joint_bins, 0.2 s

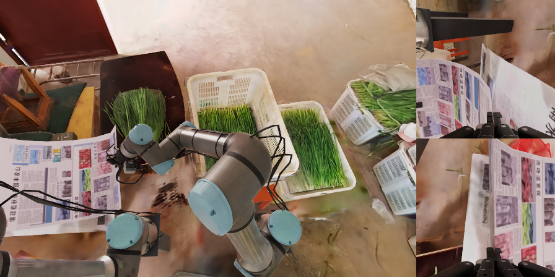R joints 137 -62 105 -157 -66 41, 284 382 286, -4 55 -83, -18 82 55, 2. L joints 176 -60 84 -75 -118 82, 27 775 325, 43 -58 -69, -8 74 -67, 2. Camera -97 8 1248, 47 -3 -88, -2 -100 2

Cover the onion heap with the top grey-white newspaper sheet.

116 127 111 160 123 121 0 100 106 155 91 132 100 0
